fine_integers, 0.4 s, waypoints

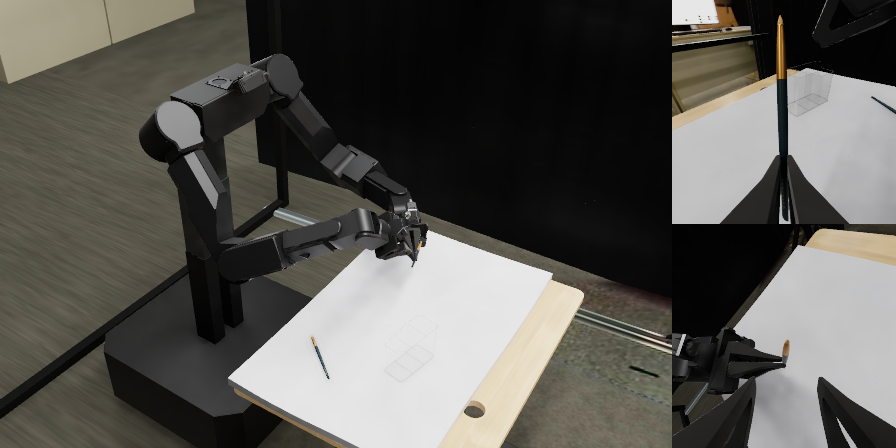R 678 6 200, 31 73 -60, 63 -63 -45, 48. L 670 78 112, 64 -74 -17, -76 -65 0, 5. Base. Camera 1351 -1279 1243, -47 68 -56, 83 56 0
67826,589,20011,-22294,-6624,-7347,4800,66994,7798,11161,18789,-8626,15803,508,0,0,0

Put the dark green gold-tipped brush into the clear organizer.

67871,603,19870,-22321,-6617,-7315,4766,66912,7378,11109,18737,-8615,15758,0,0,0,3
